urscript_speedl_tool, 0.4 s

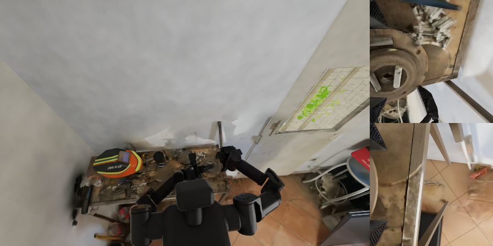R 252 1221 525, -14 99 -4, 21 -1 -98, 103. L 145 1185 505, 52 70 49, 83 -55 -9, 103. Camera 1250, -2 78 63, 100 3 0

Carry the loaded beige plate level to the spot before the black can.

speedl(in_tool([-0.010, 0.005, -0.007, 0.01, 0.00, -0.01]), a=5) # right
rq_move(0) # right
speedl(in_tool([0.003, -0.002, -0.011, 0.01, 0.00, 0.00]), a=5) # left
rq_move(0) # left
